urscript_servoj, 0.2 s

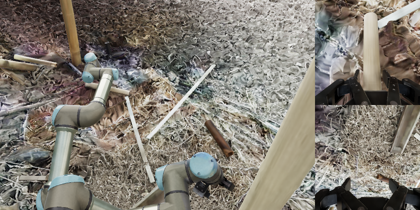R joints 44 -128 110 -96 -70 -41, 373 -259 413, 50 -1 -86, 0 100 -1, 88. L joints 127 -28 30 -103 -102 -84, 676 822 94, 27 -5 -96, -83 -52 -20, 56. Camera -211 -458 1352, 54 48 -69, 66 -75 0
servoj([0.7704, -2.2324, 1.9231, -1.6690, -1.2170, -0.7185]) # right
rq_move(0) # right
servoj([2.2218, -0.4898, 0.5210, -1.8044, -1.7774, -1.4596]) # left
rq_move(91) # left

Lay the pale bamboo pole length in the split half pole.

servoj([2.2193, -0.4828, 0.5201, -1.8083, -1.7767, -1.4610]) # left
